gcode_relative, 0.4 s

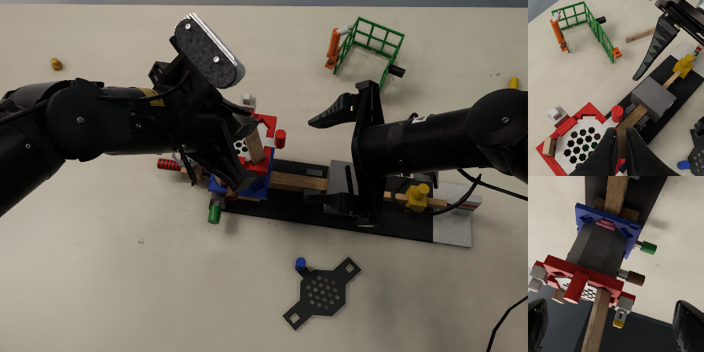R 275 -56 186, 25 68 -69, -96 5 -29, 90. L 287 36 255, 42 -62 -66, -82 -57 0, 7. Camera -4 23 705, 44 -2 -90, -1 -100 1

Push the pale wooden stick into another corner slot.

T1 G91 G1 X0.0 Y0.0 Z0.0 A0.0 B0.0 C0.0 S89.5
T2 G91 G1 X-3.2 Y4.3 Z-0.6 A0.0 B0.0 C0.0 S3.6
